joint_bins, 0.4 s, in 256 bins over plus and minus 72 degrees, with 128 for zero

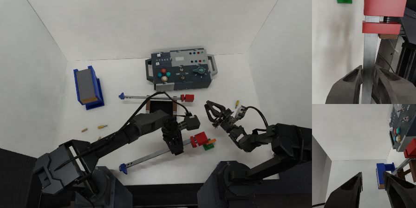R joints -13 7 75 -48 -85 96, 303 -200 225, 81 58 0, -1 2 -100, 31. L joints -57 1 22 -26 61 30, 135 -55 217, -25 -32 -91, -93 -19 32, 15. Camera -20 32 1017, 39 -1 -92, -4 -100 -1

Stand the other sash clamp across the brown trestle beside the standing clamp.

128 128 128 128 128 128 121 153 130 134 100 131 149 0
